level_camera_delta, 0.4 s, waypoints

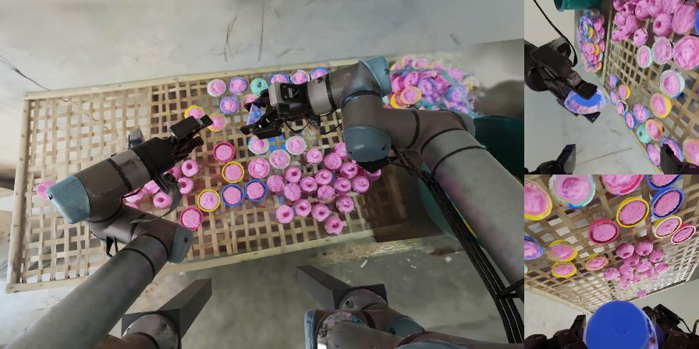R -18 565 284, -84 54 -3, -13 -26 -96, 71. L -115 558 249, 65 40 64, -39 91 -18, 86. Camera 800, 4 97 24, 100 -4 0

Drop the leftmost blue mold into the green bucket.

R657470458494538484460 L453567515520519556500
